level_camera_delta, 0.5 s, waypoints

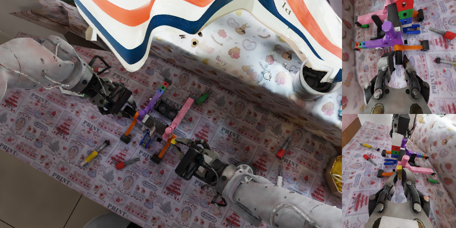R 15 964 148, -76 27 59, 55 -21 81, 10. L -114 996 243, 70 63 -35, -57 19 -80, 19. Camera 1030, 0 97 23, 100 0 0

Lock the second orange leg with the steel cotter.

R502506501500500500490 L500500500500500500481
